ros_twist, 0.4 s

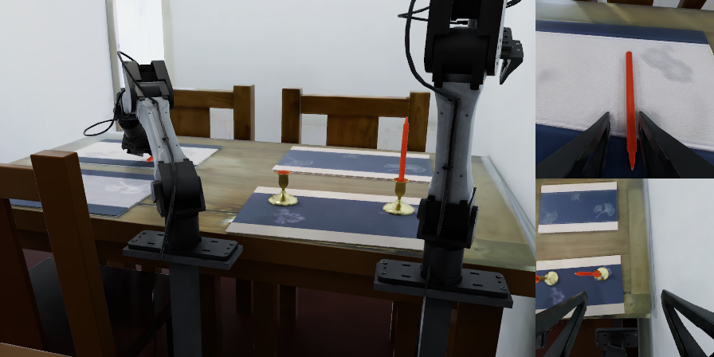R 278 -276 310, 50 0 -87, 0 -100 -1, 98. L 545 593 25, 73 15 -67, 19 -98 -1, 38. Camera -792 -149 409, 92 25 -30, 26 -96 1

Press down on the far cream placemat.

right_twist: {linear: {x: 0.000, y: 0.000, z: 0.000}, angular: {x: 0.00, y: 0.00, z: 0.00}}
right_gripper: {position: 0.098}
left_twist: {linear: {x: 0.000, y: 0.000, z: -0.010}, angular: {x: 0.00, y: 0.00, z: 0.00}}
left_gripper: {position: 0.038}
